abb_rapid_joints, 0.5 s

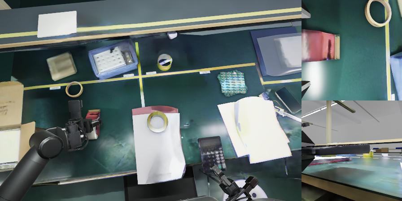R joints 39 -64 53 -105 -129 -29 70, 116 -260 50, 88 47 0, 0 0 -100, 12. L joints -22 72 -36 -113 105 44 44, 418 327 93, 44 -3 -90, -6 -100 0, 96. Camera 217 43 960, 29 -4 -95, -12 -99 0
T_ROB_R: MoveAbsJ [38.8,-63.8,53.2,-105.0,-128.8,-28.7,70.5], vmax, fine, tool0;
T_ROB_R: g_MoveTo 12.2;
T_ROB_L: MoveAbsJ [-22.2,72.2,-36.3,-113.3,105.4,44.4,44.3], vmax, fine, tool0;
T_ROB_L: g_MoveTo 95.5;

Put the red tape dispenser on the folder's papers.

T_ROB_R: g_MoveTo 0.0;
T_ROB_L: MoveAbsJ [-21.6,72.3,-36.9,-112.0,103.8,44.2,42.3], vmax, fine, tool0;
T_ROB_L: g_MoveTo 96.0;
